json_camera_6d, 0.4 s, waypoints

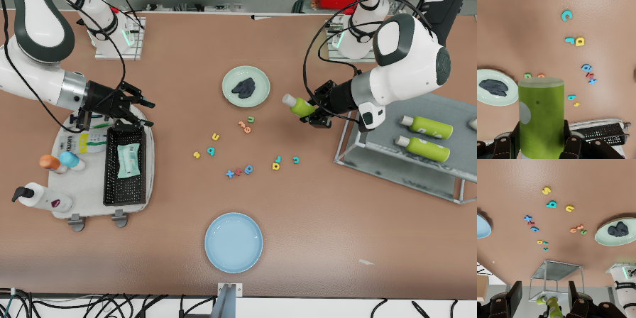R -252 -127 818, 77 20 61, -2 -95 32, 58. L 196 -137 835, -56 14 82, -23 92 -32, 47. Camera 1035, 1 -33 -95
{"right": {"position": [-0.252, -0.127, 0.818], "rotation": [-0.643, 0.258, 0.721, -0.017, -0.946, 0.323], "gripper": 0.058}, "left": {"position": [0.196, -0.137, 0.835], "rotation": [0.795, 0.368, 0.483, -0.234, 0.920, -0.315], "gripper": 0.047}}

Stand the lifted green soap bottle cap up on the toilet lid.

{"right": {"position": [-0.143, -0.161, 0.774], "rotation": [-0.690, 0.233, 0.685, 0.008, -0.944, 0.328], "gripper": 0.058}, "left": {"position": [0.074, -0.137, 0.852], "rotation": [0.739, 0.263, 0.620, -0.067, 0.945, -0.321], "gripper": 0.007}}
